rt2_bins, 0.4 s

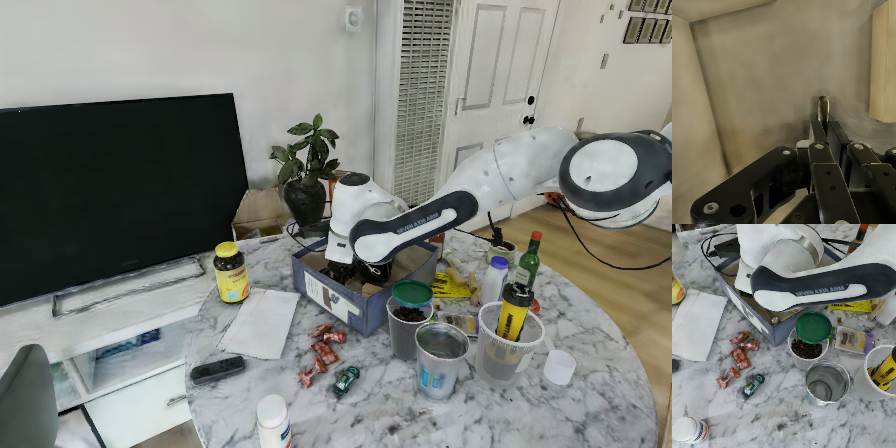R 819 69 20, 20 -4 -98, -24 -97 0, 9. Camera 267 607 601, 65 -62 -45, -70 -71 -2

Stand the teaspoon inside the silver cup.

0 125 128 205 126 124 126 254
